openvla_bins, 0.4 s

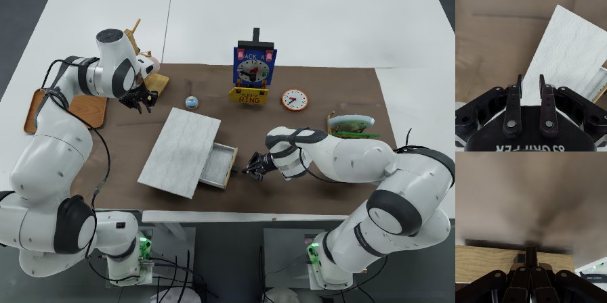R 75 83 1199, -70 32 64, 0 90 -44, 1. L -307 -155 1048, 0 44 90, 99 -10 4, 28. Camera 1145, 0 -44 -90

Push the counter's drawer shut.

110 124 130 128 128 128 0 128 128 128 128 128 128 82
